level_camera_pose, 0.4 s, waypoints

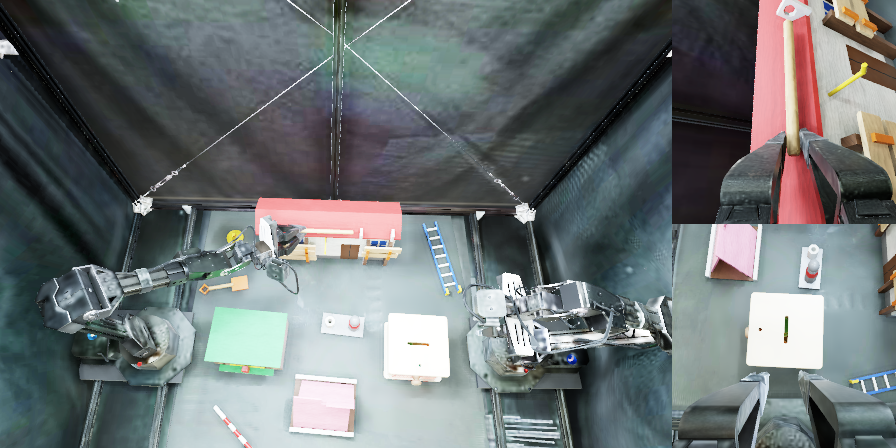R 308 897 207, -46 89 1, 1 0 100, 20. L -68 1029 475, 83 28 48, -1 87 -49, 9. Camera 1238, 2 90 43, 100 -2 0
R577724302454589501501500600020 L483757369583528548499587451009

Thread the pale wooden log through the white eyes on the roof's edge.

R577724302454589501501500600021 L485758369583529547498587450000
